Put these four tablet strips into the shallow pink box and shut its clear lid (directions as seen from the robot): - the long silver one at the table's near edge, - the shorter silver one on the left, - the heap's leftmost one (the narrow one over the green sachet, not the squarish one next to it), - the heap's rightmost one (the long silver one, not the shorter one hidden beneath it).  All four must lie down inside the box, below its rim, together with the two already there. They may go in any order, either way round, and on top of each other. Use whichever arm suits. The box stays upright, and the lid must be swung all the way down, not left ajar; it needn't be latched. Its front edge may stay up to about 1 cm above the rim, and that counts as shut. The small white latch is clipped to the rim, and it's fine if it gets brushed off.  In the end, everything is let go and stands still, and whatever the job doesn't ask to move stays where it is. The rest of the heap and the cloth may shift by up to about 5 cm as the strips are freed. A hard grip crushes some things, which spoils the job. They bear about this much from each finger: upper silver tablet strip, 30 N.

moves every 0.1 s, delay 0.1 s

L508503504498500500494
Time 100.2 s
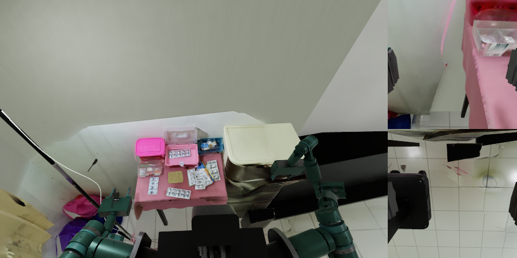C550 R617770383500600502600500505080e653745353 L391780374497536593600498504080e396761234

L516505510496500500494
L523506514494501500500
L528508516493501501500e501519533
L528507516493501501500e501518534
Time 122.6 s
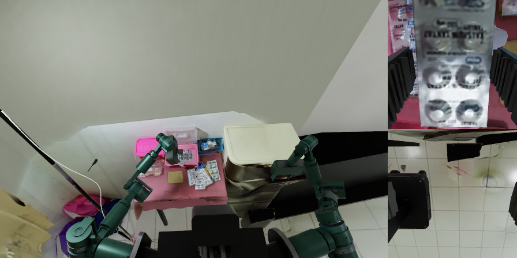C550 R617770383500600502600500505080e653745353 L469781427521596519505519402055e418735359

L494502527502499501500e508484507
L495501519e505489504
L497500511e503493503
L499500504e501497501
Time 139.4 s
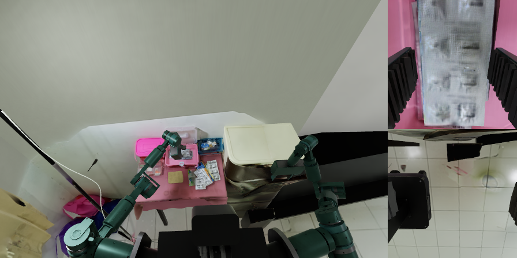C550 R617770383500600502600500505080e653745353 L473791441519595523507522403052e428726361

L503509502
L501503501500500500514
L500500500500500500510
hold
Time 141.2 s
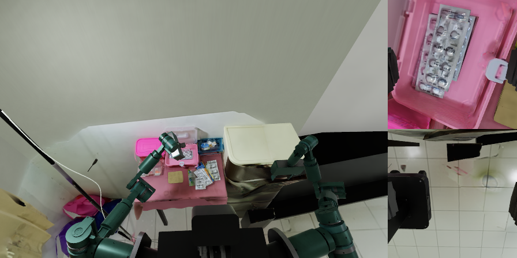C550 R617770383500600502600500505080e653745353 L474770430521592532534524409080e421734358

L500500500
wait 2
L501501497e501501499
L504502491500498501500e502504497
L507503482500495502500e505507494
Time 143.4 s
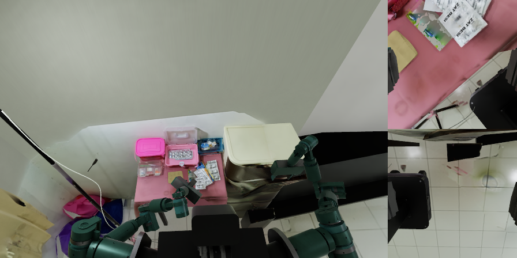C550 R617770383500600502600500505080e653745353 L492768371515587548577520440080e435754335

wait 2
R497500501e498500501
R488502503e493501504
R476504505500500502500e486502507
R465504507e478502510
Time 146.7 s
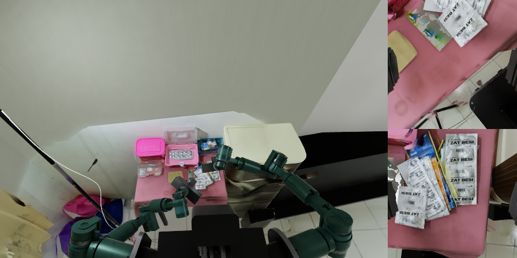C550 R522765400497590544599497514080e589721370 L492768371515587548577520440080e435754335

R488523543498501502500e491502496
R493527542498501501500e490502496
R500531540e490502496
R505533535498500499500e491502496
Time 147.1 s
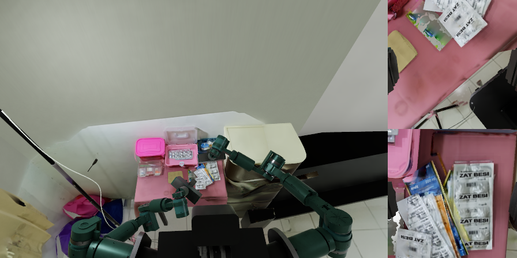C550 R517776418496591541599499513080e585722368 L492768371515587548577520440080e435754335

R508533529498500498500e491501496
R509531522498500498500e492501497
R509527516498499498500e494501497
R508520510e496501498
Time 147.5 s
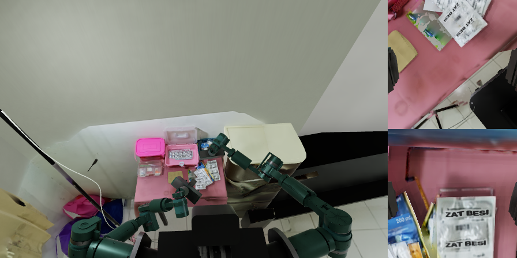C550 R520790430498592538599496514080e582723367 L492768371515587548577520440080e435754335

R504512505500499499500e499501499
R502504502e499500500
hold
hold
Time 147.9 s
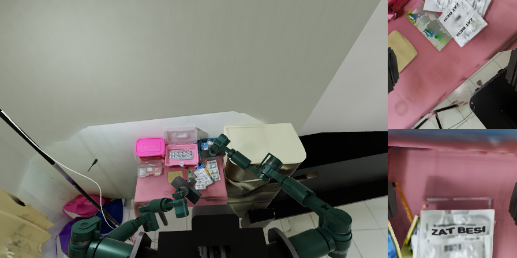C550 R522794432499593538599495514080e581723366 L492768371515587548577520440080e435754335

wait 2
R500501499
R501502499
R501502499
R501502499
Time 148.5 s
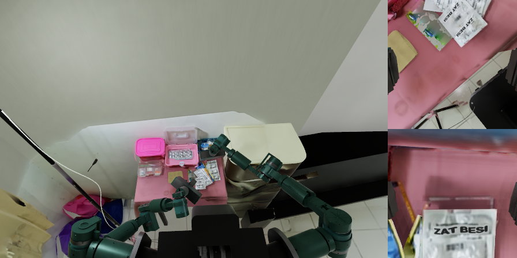C550 R521794432498593538599496515080e581723366 L492768371515587548577520440080e435754335

R502502499
R501501499
R501501499500501499500
R501501499
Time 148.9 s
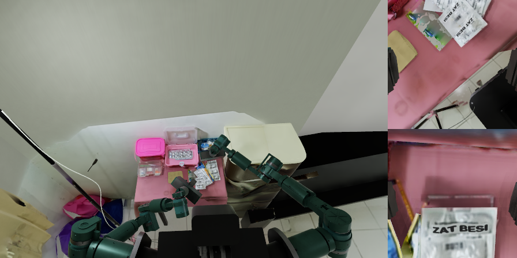C550 R522795432499593538599495515080e582724366 L492768371515587548577520440080e435754335

R501502499
R501502499
R501501499
R501501499
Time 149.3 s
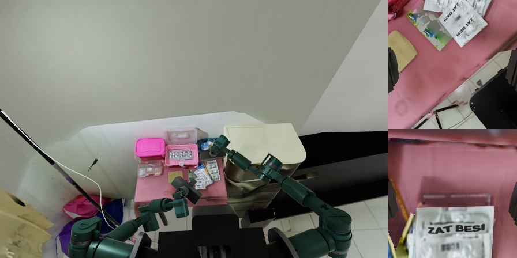C550 R522795431500593538599495514080e582724366 L492768371515587548577520440080e435754335

R501502499
R500502499
R500502500
R500503500
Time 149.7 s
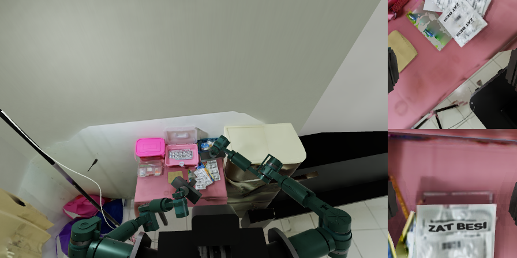C550 R522796431500593538599495514080e582725366 L492768371515587548577520440080e435754335

R500503500
R500503500
R500502500
R500502500
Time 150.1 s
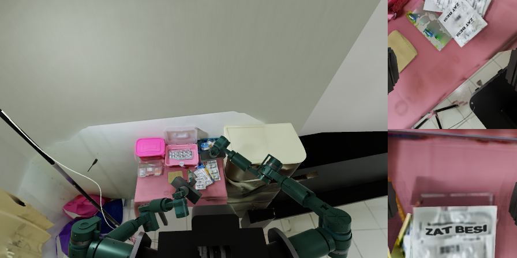C550 R523797431500593538599495514080e582725365 L492768371515587548577520440080e435754335

R500503500
R500503499
R500502499
R500502500
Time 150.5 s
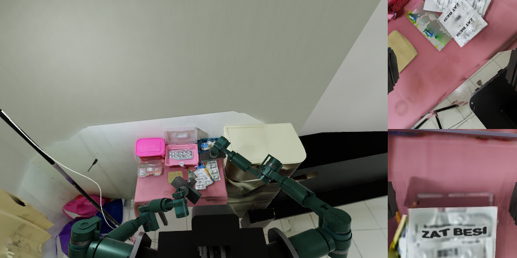C550 R523798431500593538599494514080e582726365 L492768371515587548577520440080e435754335

R500502500
R500503500
R500503500
R500500500
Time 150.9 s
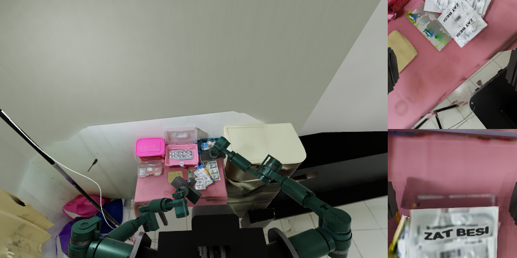C550 R523799432500592538599495514080e582726365 L492768371515587548577520440080e435754335

R500500500
hold
hold
R500500500500500500495
R500500500500500500495
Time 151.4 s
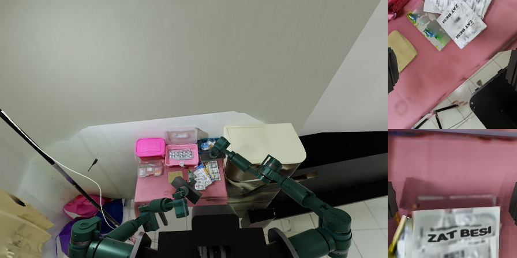C550 R523799432500592538599495514079e582726365 L492768371515587548577520440080e435754335

R500500500500500500493
R500500500500500500493
R500500500500500500493
R500500500500500500493
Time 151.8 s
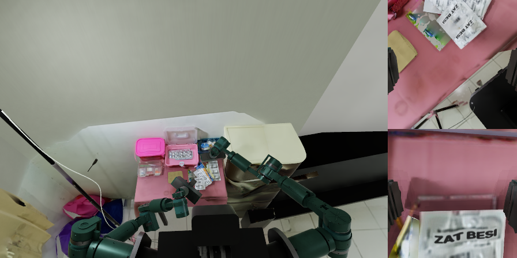C550 R523799432499592538599495514071e582726365 L492768371515587548577520440080e435754335

R500500500500500500493
R500500500500500500493
R500500500500500500493
R500501500500500500493
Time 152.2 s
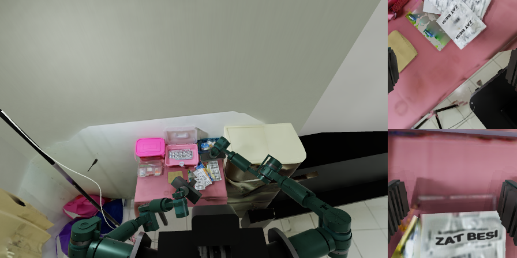C550 R523799432499592538599495514062e582726365 L492768371515587548577520440080e435754335

R500500500500500500493
R500500500500500500493
R500500500500500500493
R500500500500500500493
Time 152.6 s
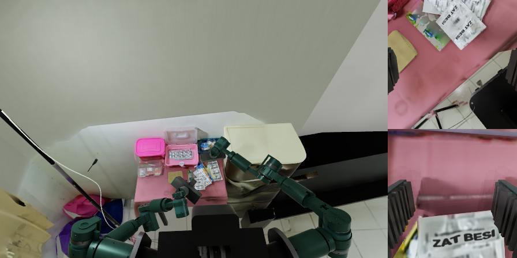C550 R523799432499592538599495514054e582726365 L492768371515587548577520440080e435754335

R500500500500500500493
R500500500500500500495
hold
hold
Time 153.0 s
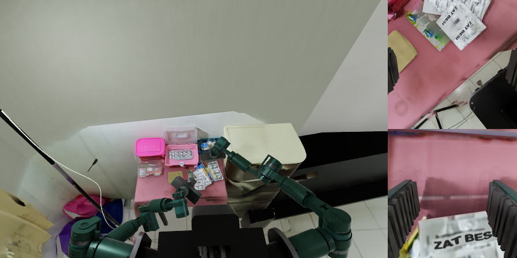C550 R523799432499592538599495514047e582726365 L492768371515587548577520440080e435754335

hold
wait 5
R500494500500498498500
R500488500499497496500
R502486497499496496534
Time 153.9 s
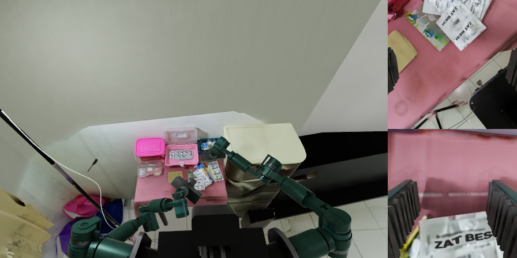C550 R523799431501593537598492516047e581725365 L492768371515587548577520440080e435754335

R502486495500496497534
R502493497500498498525
R500498500500499499513
hold
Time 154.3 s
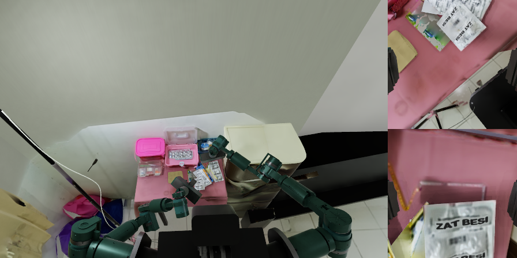C550 R524794429503593537597489520079e581723366 L492768371515587548577520440080e435754335

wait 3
R501501500500501500500
R502501500499502501500
R502501499
R502502500
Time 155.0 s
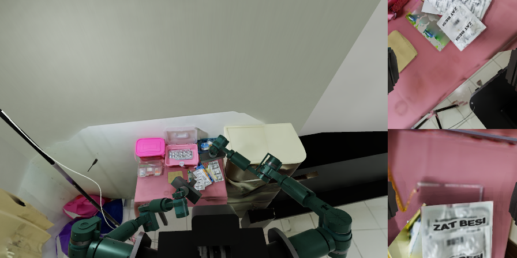C550 R524794429504593537597489520080e581723366 L492768371515587548577520440080e435754335

R502502500500502500500
hold
R501501500
R501502500499501500500
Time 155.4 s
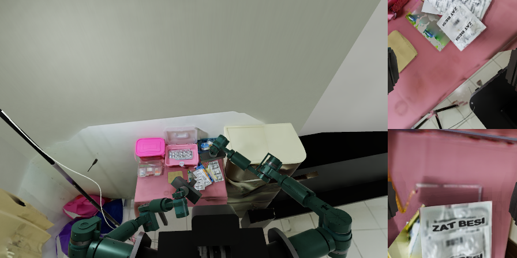C550 R524794430504593537598489518080e581723366 L492768371515587548577520440080e435754335

R502502500
R502502500499502500500
R501502499
R500501500
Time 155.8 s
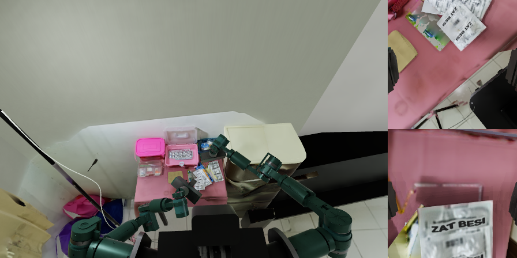C550 R525795430504594535598490517080e580723366 L492768371515587548577520440080e435754335

R501502500
R501503500
R500503500
R500500500
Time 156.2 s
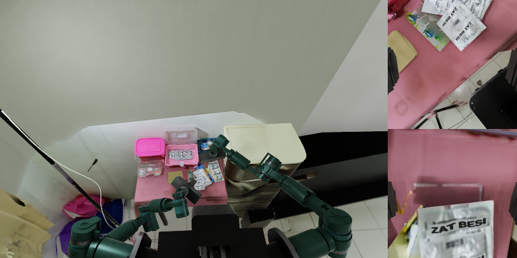C550 R525796430504594535598490516080e580723366 L492768371515587548577520440080e435754335

R500500500
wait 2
R500501499500503499500
R500501498500505499500
R500500498500504499500
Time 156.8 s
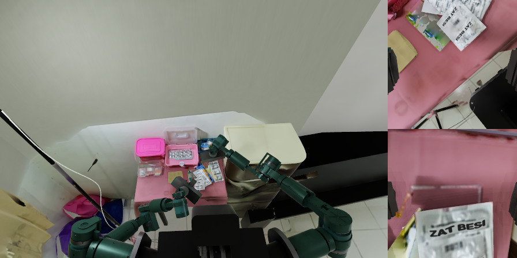C550 R525796430506593535598489514080e579722365 L492768371515587548577520440080e435754335

R501501500501503499500
R500502499
R501503499500502500500
R501502499
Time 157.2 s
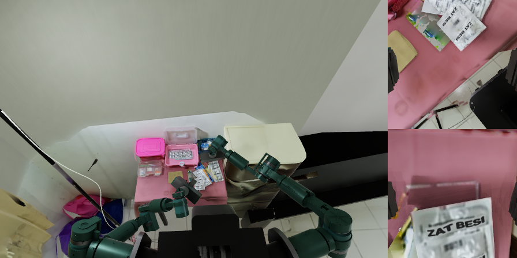C550 R526797429508593535599488509080e578722365 L492768371515587548577520440080e435754335

R500502500
R500503500
R500503500
R500503500
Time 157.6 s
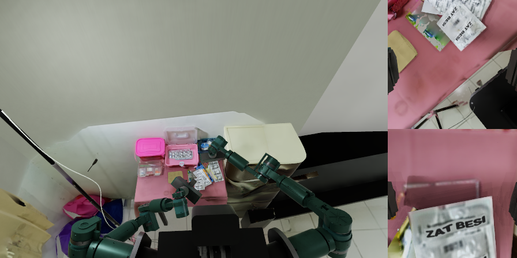C550 R526798429508593535599488509080e578722365 L492768371515587548577520440080e435754335

R500503500
R500502499
R500502499
R500503500
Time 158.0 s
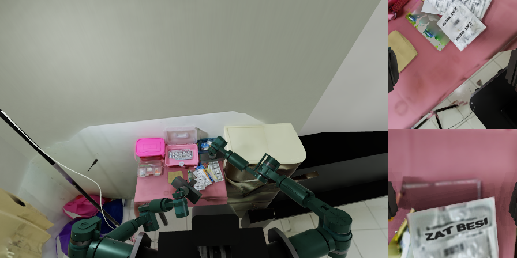C550 R526799429508593535599488509080e578722365 L492768371515587548577520440080e435754335

R500502500
R500502500
R500503500
R500502499
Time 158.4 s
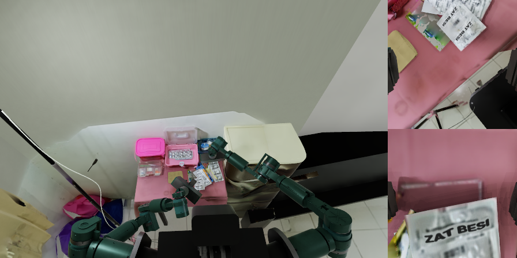C550 R526799429508593535599488508080e577722364 L492768371515587548577520440080e435754335

R500502499
R500503500
R500502500
R500500500
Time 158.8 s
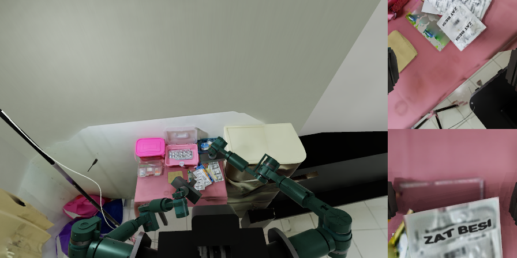C550 R526800429508593535599488509080e577723364 L492768371515587548577520440080e435754335

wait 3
R499500499500500501500
R498500499499500502500
R498501499
R498499500500500501500
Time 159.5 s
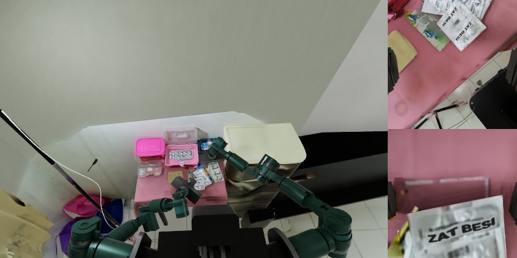C550 R525800429507594535599489509080e578723364 L492768371515587548577520440080e435754335

R498500499500500502500
R497501498499499503500
R498501499499499503500
hold
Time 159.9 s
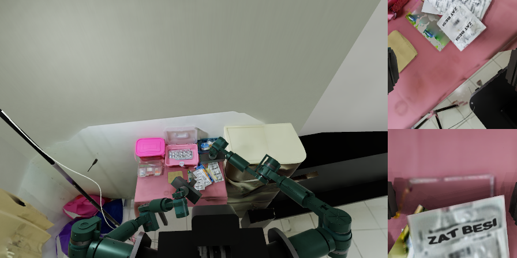C550 R524800428504594534599492510080e579724364 L492768371515587548577520440080e435754335

R499500499500498501500
R498500499500497502500
R498501499499497502500
R498501499499496501500
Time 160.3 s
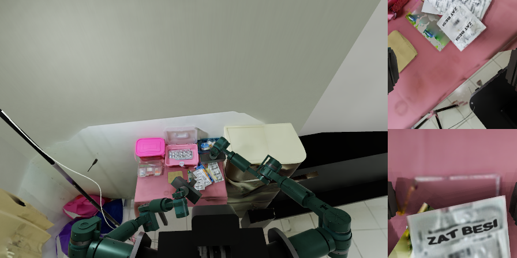C550 R523801428500594533599495513080e581726365 L492768371515587548577520440080e435754335

R498500499500498500495
R500500499500500500495
R499499500500500501493
R499499500500500500493
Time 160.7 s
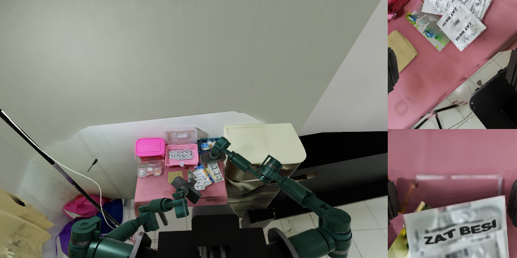C550 R523801428499594533599496515076e582726365 L492768371515587548577520440080e435754335

R500500500500500500493
R500500500500500500493
R500500500500500500493
R500499500500500500493
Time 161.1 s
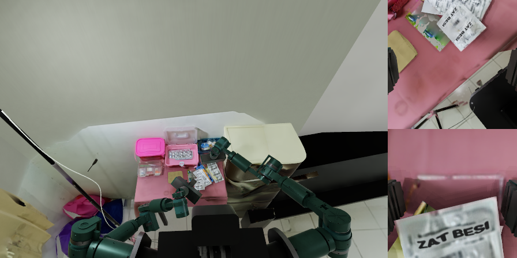C550 R523801428499594533599496515068e582726365 L492768371515587548577520440080e435754335

R500500500500500500493
R500500500500500500495
R500500500500500500495
R500500500500500500507
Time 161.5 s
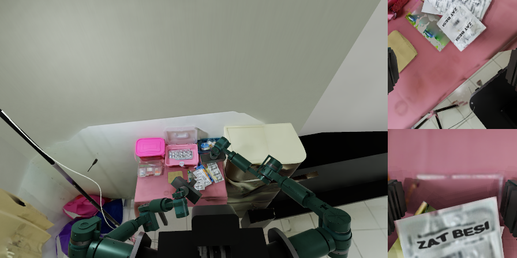C550 R523801428499595533599496515067e582726365 L492768371515587548577520440080e435754335

hold
hold
hold
R499498503
R498496506
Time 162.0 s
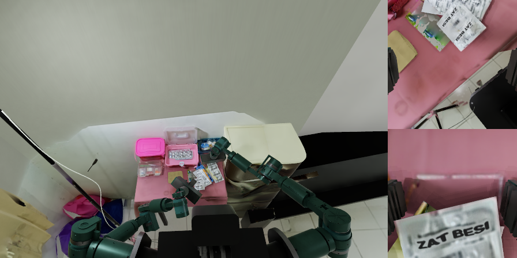C550 R523801428499595532599496515067e582726365 L492768371515587548577520440080e435754335

R497491507
R497487508
R498477506
R499468503
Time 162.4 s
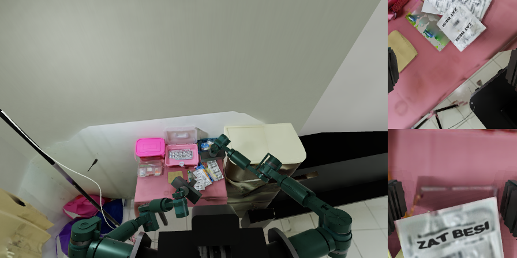C550 R523797430500595532599495515067e580722366 L492768371515587548577520440080e435754335

R499461502
R500457501
R500475501
R500494501
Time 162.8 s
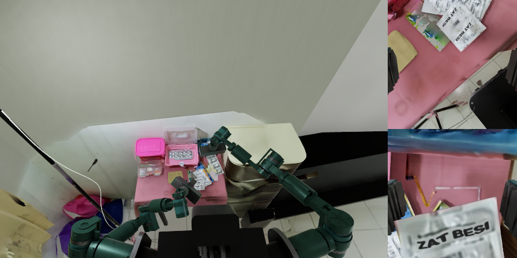C550 R521781431499595533599496516067e580716368 L492768371515587548577520440080e435754335

hold
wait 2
R500500499e501501500
R498500495500503501500e499501499
R496500492499508502500e497501498
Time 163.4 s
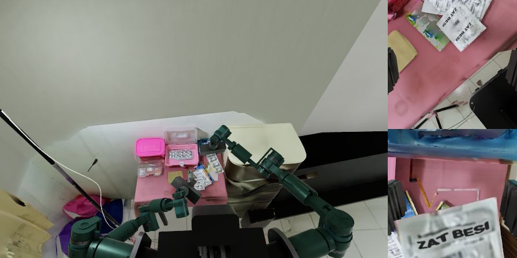C550 R521779431499594533599496514067e580715369 L492768371515587548577520440080e435754335

R494500488499510502500e493500497
R493500484499512502500e493501496
R492499481499515502500e491500495
R491498479499517502500e489500495
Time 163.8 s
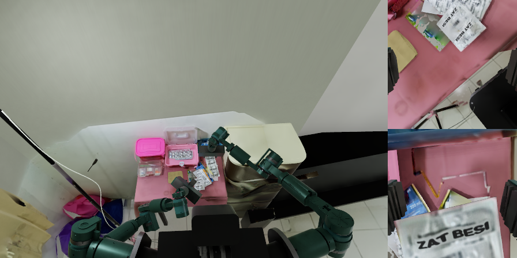C550 R520780425502595531600500496067e578716367 L492768371515587548577520440080e435754335

R491498478499518503500e489500494
R491497477500519503500e490501494
R491497476500520502500e488500493
R491497476500520502500e488499493
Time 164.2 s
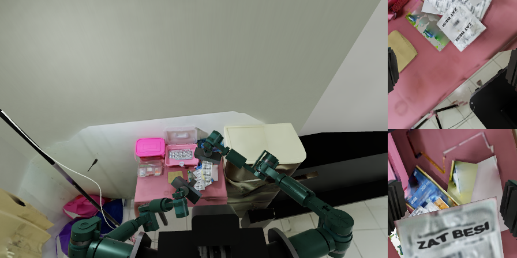C550 R516779415506596529594504466067e574716365 L492768371515587548577520440080e435754335

R492496476501519502500e490500494
R494495478502519502500e491501494
R495496480502518502500e491501494
R495496481501515502500e492500495
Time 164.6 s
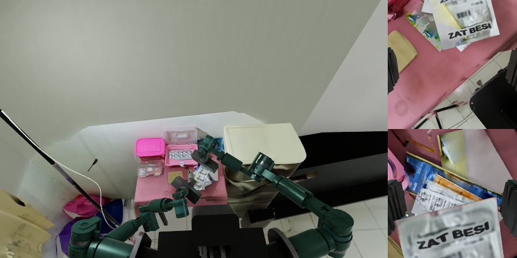C550 R513777405512595527579507439067e569716362 L492768371515587548577520440080e435754335

R496496484501513502500e493500495
R497497488502511501500e494500496
R498498491502508500500e495499497
R498498494501505500500e497500498
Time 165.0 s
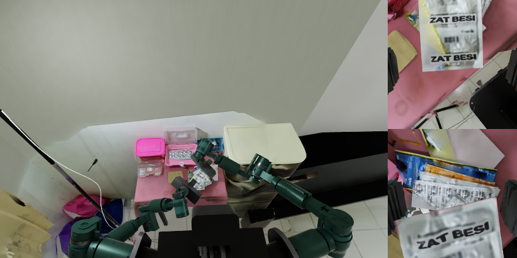C550 R512776399515595527566510426067e567716360 L492768371515587548577520440080e435754335

R499499498e499500499
hold
hold
hold
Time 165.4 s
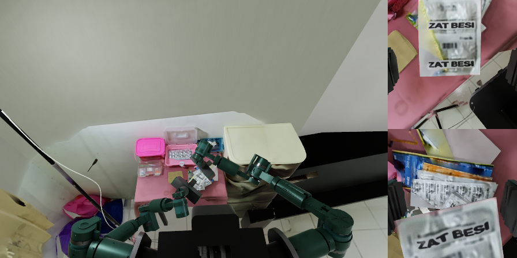C550 R512776398516595527564511424067e566716359 L492768371515587548577520440080e435754335

hold
L500505503
L500510507
L500512508500499501500
L501511506e490497510
L501508505e489496512
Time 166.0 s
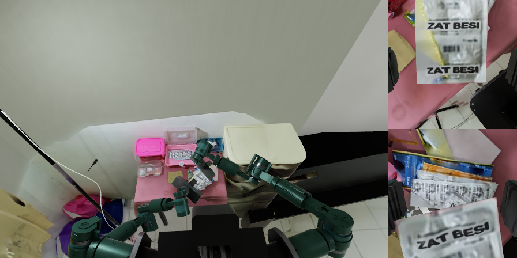C550 R512776398516595527564511424067e566716359 L492772373514587548578520440080e433755335

L500506505
L500505503
L501505502
L501504503e493496508
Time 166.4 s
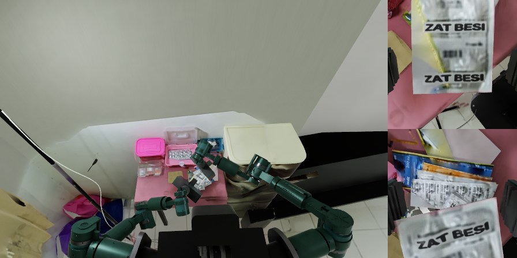C550 R512776398516595527564511424067e566716359 L492774375514587548578520440080e430754338

L501504503e492495510
L500504503
L500503501
L500501500500500500495
